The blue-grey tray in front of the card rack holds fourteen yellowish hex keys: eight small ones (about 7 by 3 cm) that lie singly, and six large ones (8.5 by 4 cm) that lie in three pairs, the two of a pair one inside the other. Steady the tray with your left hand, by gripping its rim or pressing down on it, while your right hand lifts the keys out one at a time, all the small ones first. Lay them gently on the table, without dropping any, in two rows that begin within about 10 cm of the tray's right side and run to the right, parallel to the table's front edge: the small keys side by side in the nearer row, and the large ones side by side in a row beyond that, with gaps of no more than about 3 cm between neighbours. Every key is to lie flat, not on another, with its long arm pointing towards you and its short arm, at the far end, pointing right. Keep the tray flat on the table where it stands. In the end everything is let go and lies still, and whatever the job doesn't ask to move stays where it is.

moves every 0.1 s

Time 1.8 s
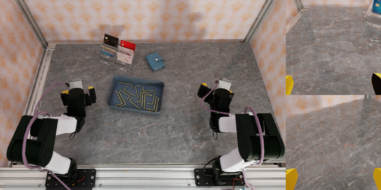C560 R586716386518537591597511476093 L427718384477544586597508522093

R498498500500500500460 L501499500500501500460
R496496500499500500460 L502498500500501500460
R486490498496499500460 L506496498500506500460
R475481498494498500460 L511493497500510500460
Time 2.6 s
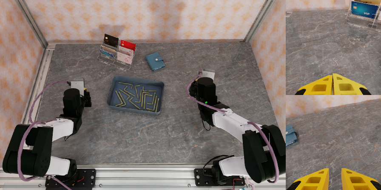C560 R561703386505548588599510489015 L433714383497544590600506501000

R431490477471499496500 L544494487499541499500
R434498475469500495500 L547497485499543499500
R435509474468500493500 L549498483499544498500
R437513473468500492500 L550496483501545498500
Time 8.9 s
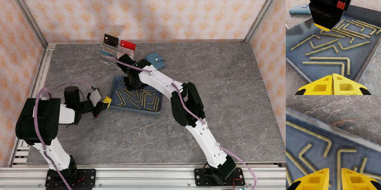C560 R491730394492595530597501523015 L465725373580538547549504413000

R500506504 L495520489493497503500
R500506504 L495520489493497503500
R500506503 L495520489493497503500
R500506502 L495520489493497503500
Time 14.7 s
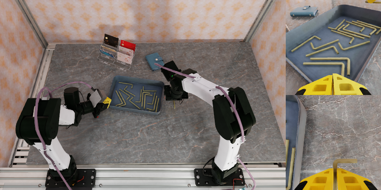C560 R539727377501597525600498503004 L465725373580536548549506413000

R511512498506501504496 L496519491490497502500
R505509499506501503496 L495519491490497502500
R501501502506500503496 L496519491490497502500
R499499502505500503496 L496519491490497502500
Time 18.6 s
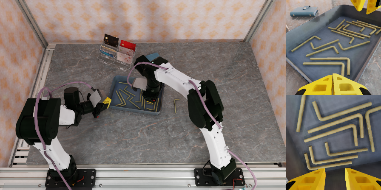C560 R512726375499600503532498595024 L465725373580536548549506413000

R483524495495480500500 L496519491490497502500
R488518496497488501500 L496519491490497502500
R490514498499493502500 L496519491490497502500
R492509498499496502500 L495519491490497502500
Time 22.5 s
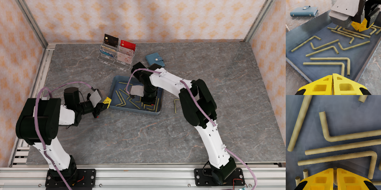C560 R509737375499600501521500598004 L465725373580536548549506413000

R501481501500500500500 L496519491490497502500
R508452494497505497496 L496519491490497502500
R514423488495510495496 L496519491490497502500
R515423492497521497496 L496519491490497502500
R517436494499531499496 L496519491490497502500
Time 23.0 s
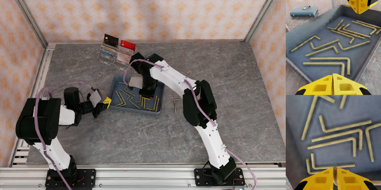C560 R508722377498600501530499595004 L465725373580536548549506413000

R527459494499545499496 L496519491490497502500
R532469497500556500496 L496519491490497502500
R538472498501567501496 L496519491490497502500
R542474497501574501496 L495519492490497502500
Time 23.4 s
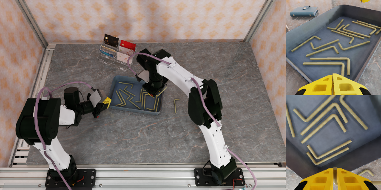C560 R517719377500600499574501567004 L465725373580536548549506413000

R543476498502580501496 L496519491490497502500
R542478500503583501496 L496519491491497502500
R541479501503584501496 L496519491490497502500
R541479501504585501496 L496519491490497502500
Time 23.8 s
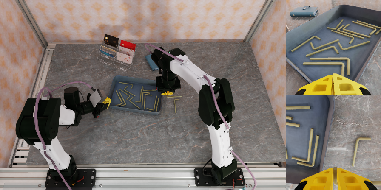C560 R529718377501600497600499505004 L465725373580536548549506413000

R541479502504584501496 L496519491490497502500
R540480501504584502496 L496519491490497502500
R538483504505580503496 L496519491490497502500
R536487505506577503496 L496519491490497502500
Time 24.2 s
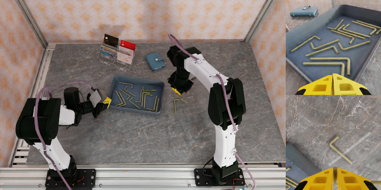C560 R545718380501600498566498425004 L465725373580536548549506413000

R531499505506567503496 L495519491490497502500
R527510506507559503496 L496519491490497502500
R520518503506545503496 L496519491490497502500
R516522503505535502496 L496519491490497502500
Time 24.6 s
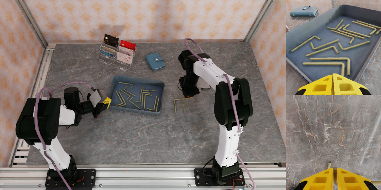C560 R555727379502600499517498401004 L465725373580536548549506413000

R509517503505523502496 L496519491490497502500
R506514503504515502496 L496519491490497502500
R503510501503509501496 L496519491490497502500
R502509498501506501496 L496519491490497502500
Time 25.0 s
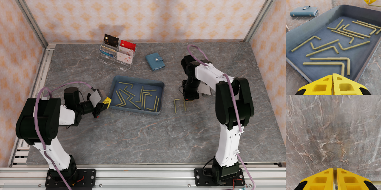C560 R557733380501600501503501400004 L465725373580536548549506413000

R502508497500504500496 L496519491490497502500
R502507496 L496519491490497502500
R502508496 L496519491490497502500
R502509495 L496519491490497502500
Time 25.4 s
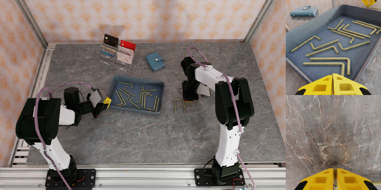C560 R556735381500600504501504400004 L465725373580536548549506413000

R502510493496501499496 L496519491490497502500
R501511491495500499496 L496519491490497502500
R501509491495500499496 L495519492490497502500
R501506492496500499496 L496519491490497502500
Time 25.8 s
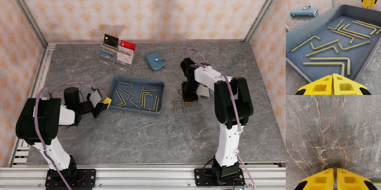C560 R556737380500600503501503400004 L465725373580536548549506413000

R501506492496500499496 L496519491490497502500
R501506492496500499496 L496519491490497502500
R502505492496500499496 L496519491490497502500
R502505492496500499496 L496519491490497502500
R501505492496500499496 L496519491490497502500
R501505492496500499496 L496519491490497502500
R501505492496500499496 L496519491490497502500
R502505492496500499496 L496519492490497502500
R502505492496500499496 L496519491490497502500
R502505492497501499496 L496519491490497502500
R502505492497500499496 L496519491490497502500
R502505492497500499496 L496519491490497502500
R501500496498500500514 L496519491490497502500
R500494500500500500506 L496519491490497502500
R499484500500500500507 L496519492490497502500
R499475500 L496519491490497502500
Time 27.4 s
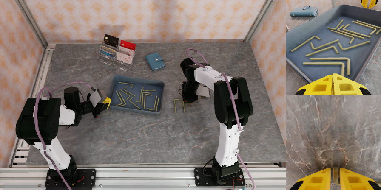C560 R556737380500600503501503400012 L465725373580536548549506413000

R497447497500495498511 L496519491490497502500
R494420494499490496509 L496519492490497502500
R478419504507480494505 L496519491490497502500
R463428512515470492500 L496519491490497502500
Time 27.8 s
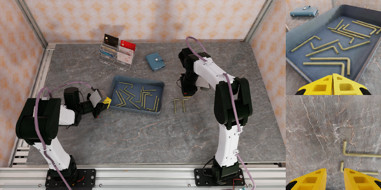C560 R551723384501600506511506401021 L465725373580536548549506413000

R448450514519461487500 L496519492490497502500
R442466517521456483500 L496519491490497502500
R437473522522452478500 L496519491490497502500
R432480529523450475500 L496519491490497502500
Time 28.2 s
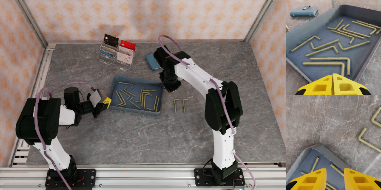C560 R532715386505597522549516414021 L465725373580536548549506413000

R428486533523450472500 L496519491490497502500
R426487534523451470500 L496519491490497502500
R430493533523458472500 L496519491490497502500
R434499532523463474500 L496519492490497502500
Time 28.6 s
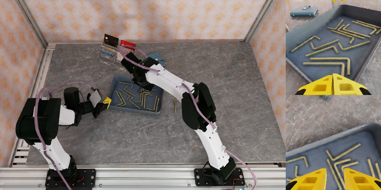C560 R503718393511589545590510458021 L465725373580536548549506413000

R449511527519473479500 L496519491490497502500
R460518523516480484500 L495519491490497502500
R475517519513488490500 L496519491490497502500
R482512516511493494500 L496519491490497502500
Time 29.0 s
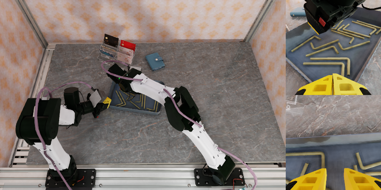C560 R491730396513583554598498479021 L465725373580536548549506413000

R487505514510497498500 L496519492491497502500
R491503511509498499500 L496519491490497502500
R493501509508499500500 L496519491490497502500
R496502506507500499500 L496519491490497502500
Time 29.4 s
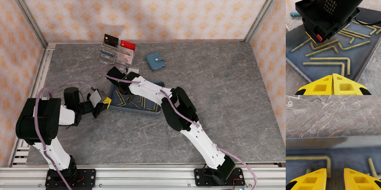C560 R489735398512582556598498481021 L465725373580536548549506413000

R497502505506500499500 L496519491490497502500
R497503505506500498500 L496519491490497502500
R498506503504500499500 L496519491490497502500
R498509502502500500500 L495519492490497502500
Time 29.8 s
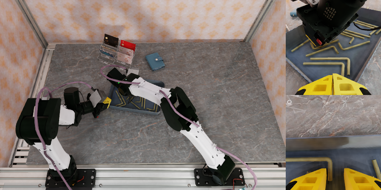C560 R489736398512581558598499481021 L465725373580536548549506413000

R499508501 L496519491490497502500
R500508500 L496519492491497502500
R500508499 L496519492490497502500
R500508499 L495519491490497502500
R500508499 L495519491490497502500
R500508499 L496519491490497502500
R500508499 L496519491490497502500
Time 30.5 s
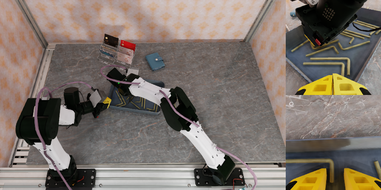C560 R488736399511580559598500481021 L465725373580536548549506413000

R500508499 L496519492490497502500
R501508498 L495519491490497502500
R501508498 L496519491490497502500
R501508498499500498478 L496519491490497502500
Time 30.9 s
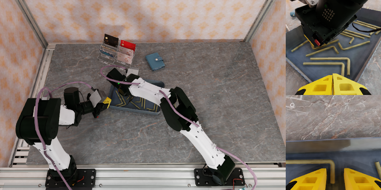C560 R488736399511580559598501481014 L465725373580536548549506413000

R501509498498500498478 L496519491490497502500
R501510497498500498493 L496519491490497502500
R501510497 L496519491490497502500
R501495497498500499500 L496519491490497502500
R501480498498499500500 L496519491490497502500
R502452497498493500497 L496519491490497502500
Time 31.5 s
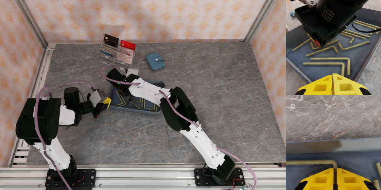C560 R488736399511579560598501481004 L465725373580536548549506413000

R503424497498487500497 L496519492490497502500
R507413499502476502497 L496519491490497502500
R510403502507467507497 L496519491490497502500
R528412499510457509497 L496519491490497502500
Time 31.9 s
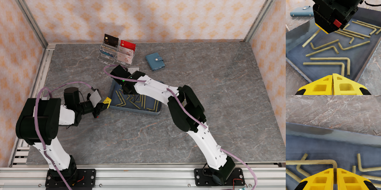C560 R493728394502584554600495504004 L465725373580536548549506413000

R537425499511449510497 L496519491490497502500
R548444491510441509497 L496519491490497502500
R551454485510435509497 L495519491490497502500
R556458477510431510497 L495519492490497502500
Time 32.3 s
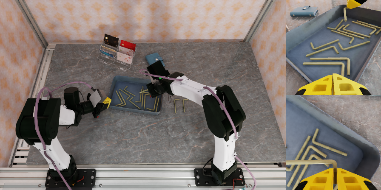C560 R519724386477588542587500549004 L465725373580536548549506413000

R558458472511430511497 L496519492490497502500
R558455471512431513497 L496519491490497502500
R560458467511432513497 L496519491490497502500
R557466469511437511497 L496519491490497502500
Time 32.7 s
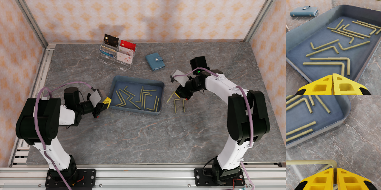C560 R545721381452585522549505587004 L465725373580536548549506413000

R555470474511442510497 L496519491490497502500
R546486486511453509497 L496519491490497502500
R539505491508462507497 L496519491490497502500
R523516489505473506497 L495519492490497502500
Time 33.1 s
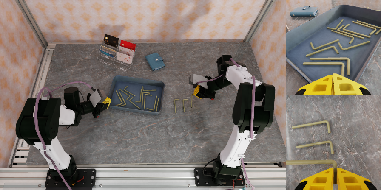C560 R565725379444583505512502599004 L465725373580536548549506413000

R512516495505482505497 L496519491490497502500
R503508499505489505497 L496519491490497502500
R500505501504495505497 L496519491490497502500
R498503502503498505497 L496519491490497502500
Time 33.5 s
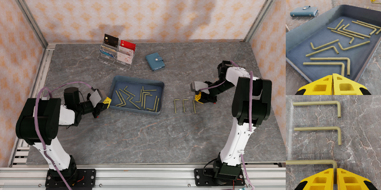C560 R567734377444583499500502600004 L465725373580536548549506413000

R497502501503500505497 L496519491490497502500
R497499502502500505497 L496519491490497502500
R496496502503500505497 L496519491490497502500
R497496503502500505497 L496519491490497502500
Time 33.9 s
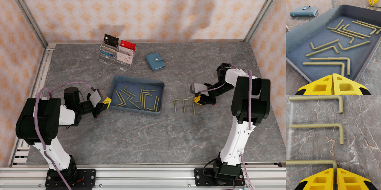C560 R567736377442582499500501600004 L465725373580536548549506413000

R498499502502500504497 L496519491490497502500
R498502500500501503497 L496519491490497502500
R498505499499501502497 L496519491490497502500
R499505499 L496519492490497502500
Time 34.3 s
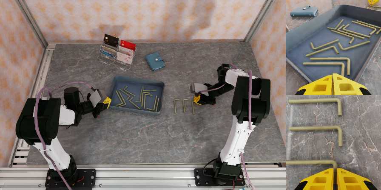C560 R566737377440580499500501600004 L465725373580536548549506413000

R500505499 L496519491490497502500
R501505498 L496519491490497502500
R501505498 L496519492490497502500
R501505498 L496519492490497502500
R501505498 L496519491490497502500
R501505498 L496519491490497502500
R501505498 L496519491490497502500
R501497499499500500514 L496519491490497502500
R500489500500500500506 L496519491490497502500
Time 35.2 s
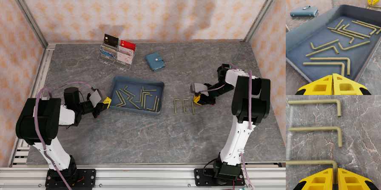C560 R566737378439579500500501600006 L465725373580536548549506413000

R500479501500500500508 L496519491490497502500
R500469499 L496519491490497502500
R494442496496502499510 L496519491490497502500
R487416493494505499508 L496519491490497502500
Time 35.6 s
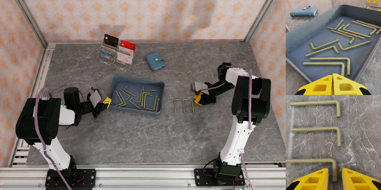C560 R566733378440580498501503600019 L465725373580536548549506413000

R470417500498506497500 L496519491490497503500
R455426504503508496500 L496519492490497502500
R438449501502508495500 L496519491490497502500
R430466501501510494500 L496519491490497502500
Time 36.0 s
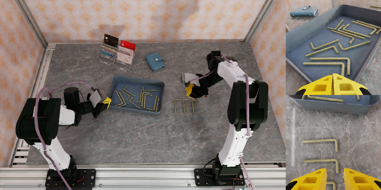C560 R551720378445583498503504600021 L465725373580536548549506413000

R424474502502510494500 L496519492490497502500
R420474503503511494500 L496519491490497502500
R418472505505511494500 L496519491490497502500
R416470510507510495500 L496519491490497502500
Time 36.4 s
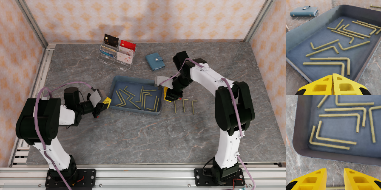C560 R524719374453588496504506600021 L465725373580536548549506413000

R419481515509509498500 L496519491490497502500
R424496515507508499500 L495519492490497502500
R441512512505507500500 L496519492490497502500
R452517513506505501500 L496519491490497502500
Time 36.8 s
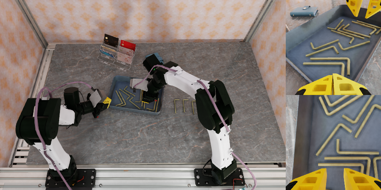C560 R502723374458591499505504600021 L465725373580536548549506413000

R468513513506504503500 L496519491490497502500
R475508514507503504500 L495519492490497502500
R482502513507502505500 L496519491490497502500
R487501510506502504500 L496519491490497502500
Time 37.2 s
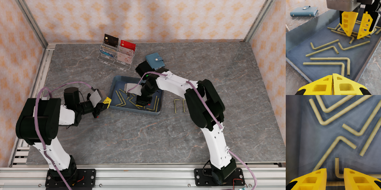C560 R495734375459591501507502600021 L465725373580536548549506413000

R491501506504501503500 L496519491490497502500
R493500505503501503500 L496519491490497502500
R493498504503501503500 L495519492490497502500
R494500504502501503500 L496519491490497502500
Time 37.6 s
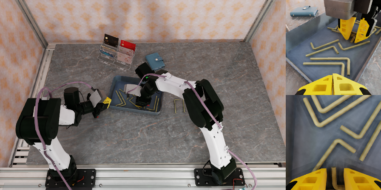C560 R495736376458591503508500600021 L465725373580536548549506413000

R496502501500500503500 L496519491490497502500
R497505499498500503500 L496519491490497503500
R497505498 L495519491490497502500
R498505498 L495519492490497502500
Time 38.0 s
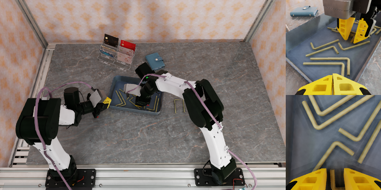C560 R494736377457590503508500600021 L465725373580536548549506413000

R498505498 L496519491490497502500
R499505498 L496519491490497502500
R499505498 L496519491490497502500
R499505498 L496519491490497502500
R499505498 L496519491490497502500
R499505498 L496519492490497503500
R499506498498500501478 L496519491490497502500
R499507498498500501478 L496519492490497502500
